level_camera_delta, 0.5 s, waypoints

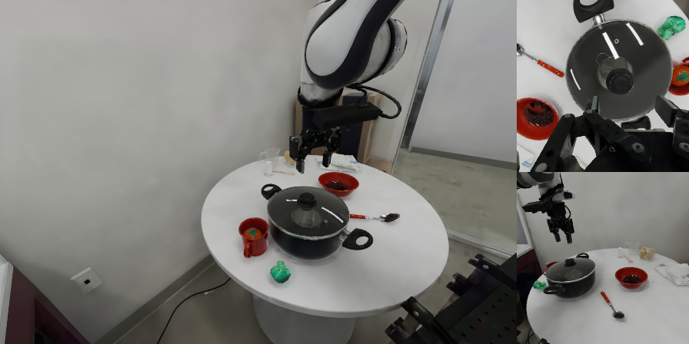R 133 246 469, 0 100 3, -94 1 -33, 71. Camera 501, -3 47 88, 100 7 0

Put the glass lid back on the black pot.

R499501492496498500499
